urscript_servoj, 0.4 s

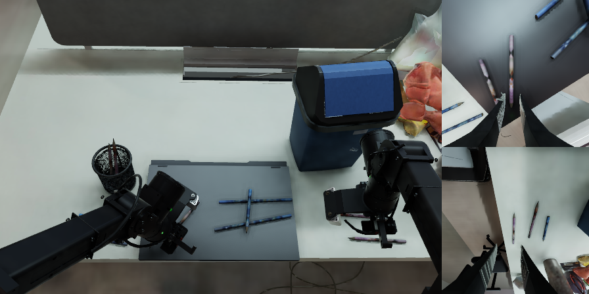R joints 0 104 87 -72 9 -88, 345 -324 114, -1 -17 -99, 100 -1 0, 38. L joints -35 100 65 -38 -1 0, 315 104 50, 25 -17 -95, -54 -84 1, 25. Camera -4 -2 856, 57 0 -82, 5 -100 3
servoj([-0.0085, 1.8205, 1.5244, -1.2502, 0.1645, -1.5405]) # right
rq_move(145) # right
servoj([-0.6042, 1.7443, 1.1407, -0.6623, -0.0204, 0.0052]) # left
rq_move(182) # left

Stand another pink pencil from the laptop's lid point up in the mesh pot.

rq_move(143) # right
servoj([-0.6033, 1.7894, 1.1441, -0.6138, -0.0212, 0.0023]) # left
rq_move(181) # left
